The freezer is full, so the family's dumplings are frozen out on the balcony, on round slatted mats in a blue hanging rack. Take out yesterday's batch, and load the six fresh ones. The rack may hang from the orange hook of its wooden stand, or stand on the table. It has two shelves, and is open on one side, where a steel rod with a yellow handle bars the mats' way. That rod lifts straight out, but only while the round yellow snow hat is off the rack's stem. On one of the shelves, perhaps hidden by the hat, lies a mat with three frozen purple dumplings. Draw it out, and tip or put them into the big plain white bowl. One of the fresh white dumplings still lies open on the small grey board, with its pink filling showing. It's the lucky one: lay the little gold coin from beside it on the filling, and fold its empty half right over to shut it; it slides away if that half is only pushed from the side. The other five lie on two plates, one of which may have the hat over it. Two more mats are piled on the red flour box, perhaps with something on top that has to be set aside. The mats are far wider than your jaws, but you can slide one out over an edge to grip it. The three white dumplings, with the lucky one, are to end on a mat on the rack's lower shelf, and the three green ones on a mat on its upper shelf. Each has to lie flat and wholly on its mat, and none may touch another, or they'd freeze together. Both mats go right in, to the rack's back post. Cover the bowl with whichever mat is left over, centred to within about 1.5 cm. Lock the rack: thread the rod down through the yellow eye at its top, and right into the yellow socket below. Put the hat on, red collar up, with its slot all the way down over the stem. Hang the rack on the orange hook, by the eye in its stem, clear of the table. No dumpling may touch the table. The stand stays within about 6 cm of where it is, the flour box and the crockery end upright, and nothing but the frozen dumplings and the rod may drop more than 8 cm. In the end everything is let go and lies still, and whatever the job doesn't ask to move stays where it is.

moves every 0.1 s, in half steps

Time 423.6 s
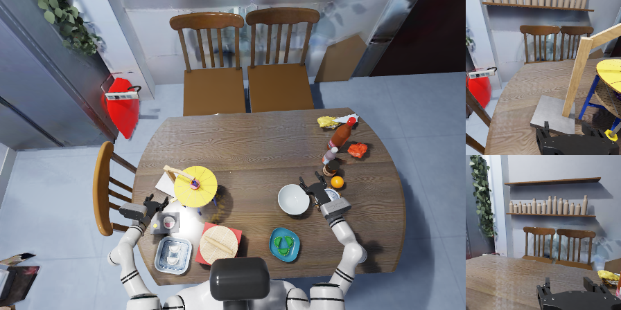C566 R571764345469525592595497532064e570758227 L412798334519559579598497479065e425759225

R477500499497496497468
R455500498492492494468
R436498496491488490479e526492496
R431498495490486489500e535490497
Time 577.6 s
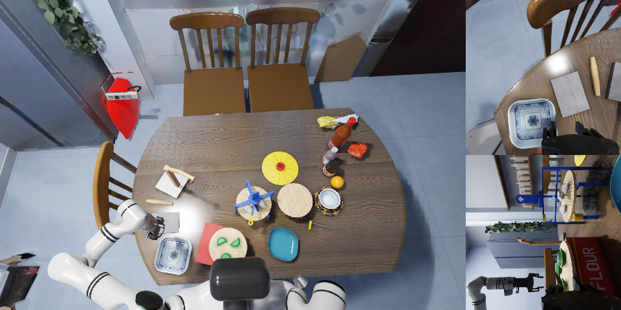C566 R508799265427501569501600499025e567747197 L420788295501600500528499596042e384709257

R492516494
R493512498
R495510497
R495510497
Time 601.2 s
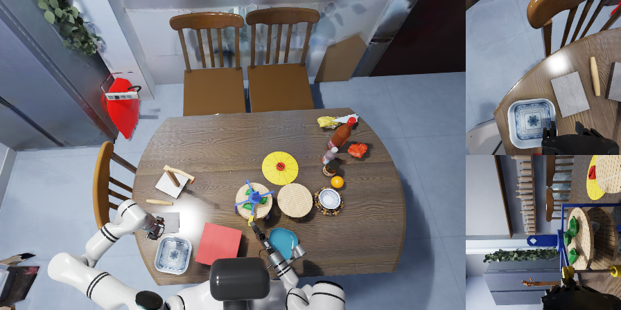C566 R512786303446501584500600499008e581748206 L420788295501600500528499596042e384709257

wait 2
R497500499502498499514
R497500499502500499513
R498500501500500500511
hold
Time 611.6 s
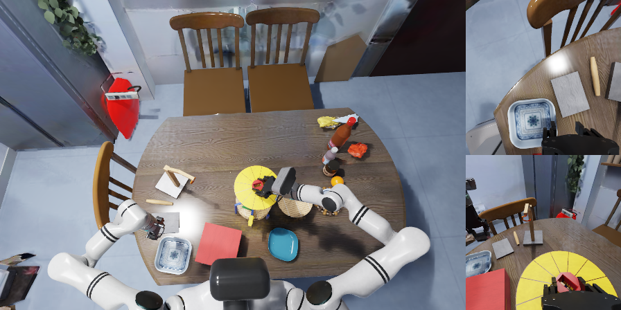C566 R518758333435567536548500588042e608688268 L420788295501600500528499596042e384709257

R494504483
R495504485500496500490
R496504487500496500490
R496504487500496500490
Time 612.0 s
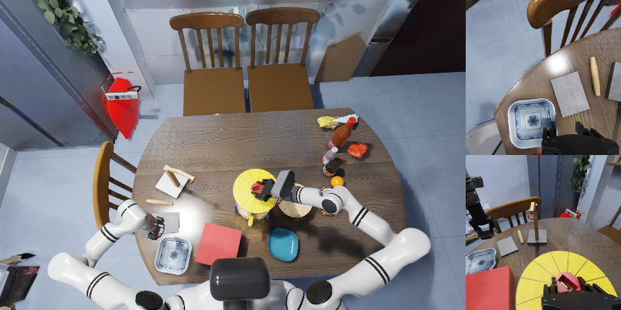C566 R517759331434567534546500589042e608689268 L420788295501600500528499596042e384709257

R494504489
R496502495
hold
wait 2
R499510498
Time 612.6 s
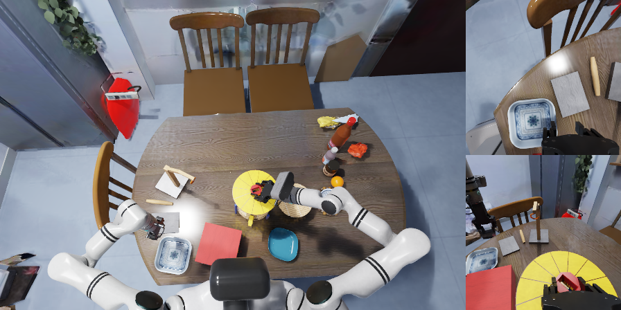C566 R516759329434567533545500590042e608690268 L420788295501600500528499596042e384709257

R499522498
R499534498
R498538501
R500534500
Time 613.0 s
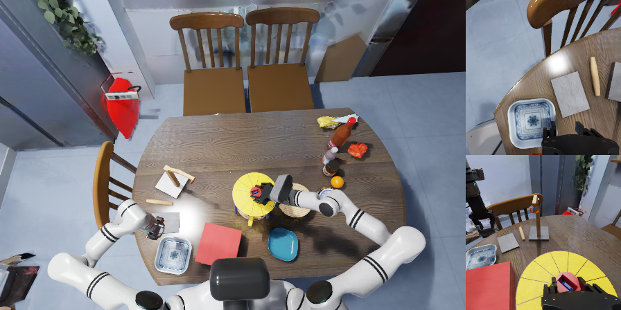C566 R516766329434567533545500590042e608694268 L420788295501600500528499596042e384709257

R500528500
R500532500e500536500
R500536500e500540500
R498524501
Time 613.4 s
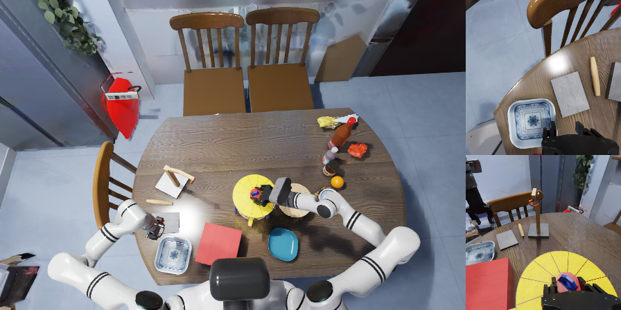C566 R516772329434567533545500590042e608700269 L420788295501600500528499596042e384709257

R498520501
R500522500
R499522498
R500516500
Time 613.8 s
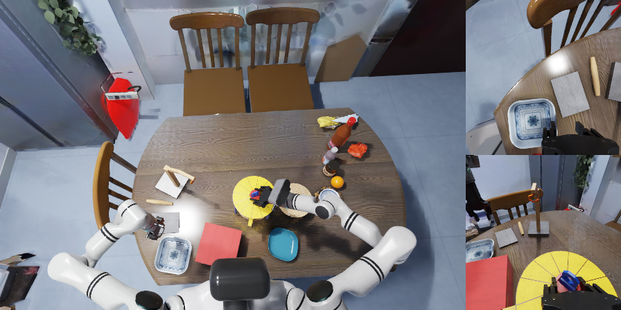C566 R516776329434567533545500590042e608703269 L420788295501600500528499596042e384709257

R500514500
R500512500
R500512500
R500512500
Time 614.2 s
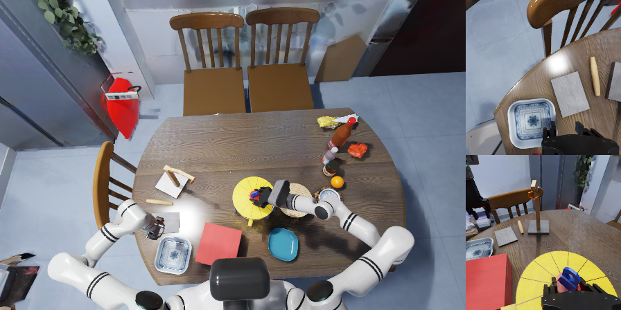C566 R516779329434567533545500590042e608704269 L420788295501600500528499596042e384709257

R500512500
R500508500
hold
hold
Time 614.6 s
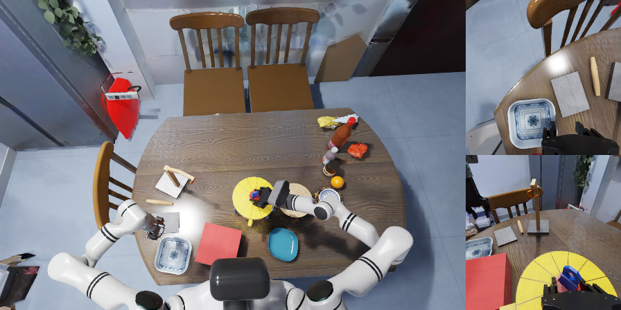C566 R516780329434567533545500589042e607705269 L420788295501600500528499596042e384709257

hold
hold
R502504499500498500515
R504504499500498500515
R515488493498500501512
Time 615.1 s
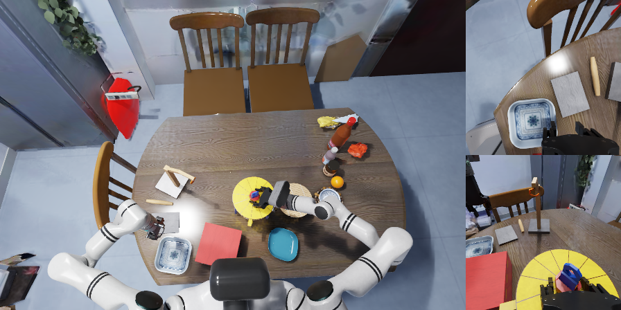C566 R517780329433567532543500590055e608706268 L420788295501600500528499596042e384709257

R525470488
R536460488499498498477
R539460490501492496476
R523470499499482492485
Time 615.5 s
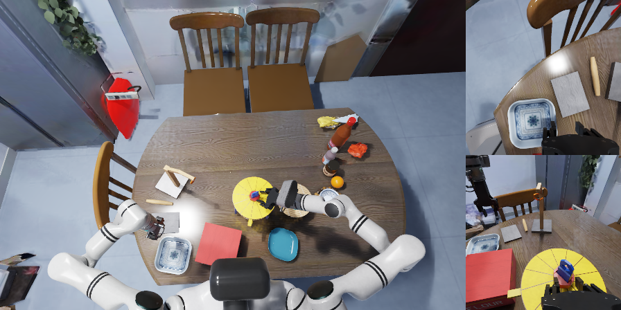C566 R523773326433569528538499592034e610702265 L420788295501600500528499596042e384709257

R509482510498472488500
R494480514498468488500
R492478513499468490500
R492478513501466489500e458504553
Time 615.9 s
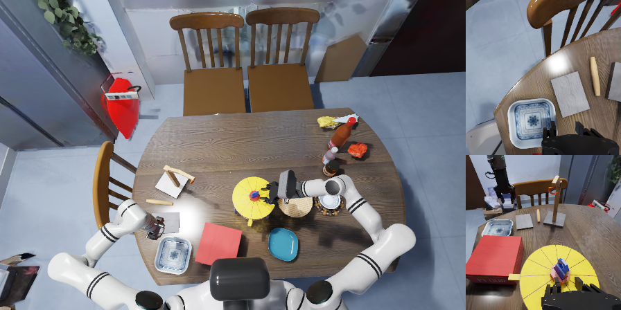C566 R524771328435575515519497598033e605701272 L420788295501600500528499596042e384709257

R492480513498468488500
R492484509498466488500
R492484507500466487500
R491486505498466488500
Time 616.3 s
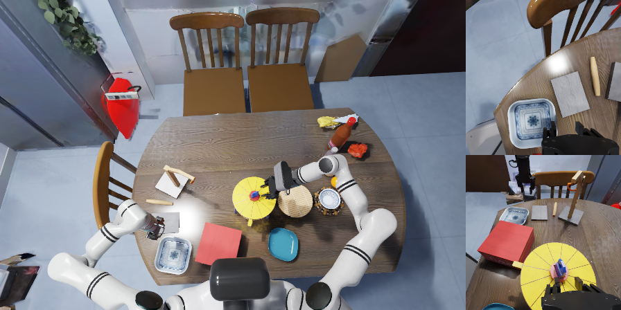C566 R525768330441581499494497600033e595700284 L420788295501600500528499596042e384709257

R491488505498466488500
R492492501498468488500
R491494499500466487500
R494496500500480494500
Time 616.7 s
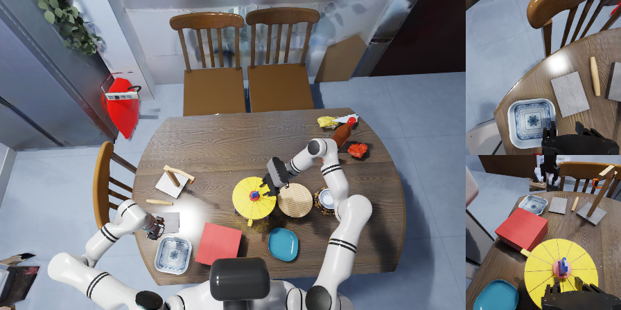C566 R525767331452586484469500595033e579697293 L420788295501600500528499596042e384709257

R489494499
R496496501
R496496501
R498498501
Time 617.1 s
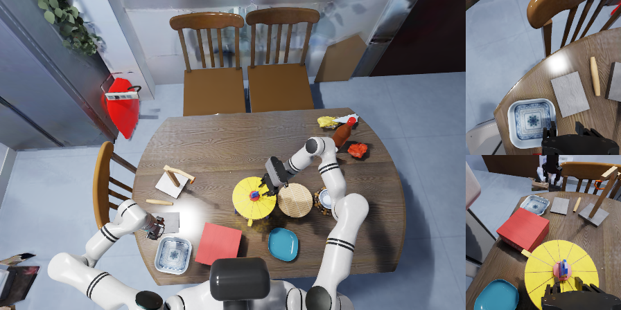C566 R524767331452586484468500595033e577697294 L420788295501600500528499596042e384709257

hold
R499496503
R497496503
R496496501
R496498501
R499498503
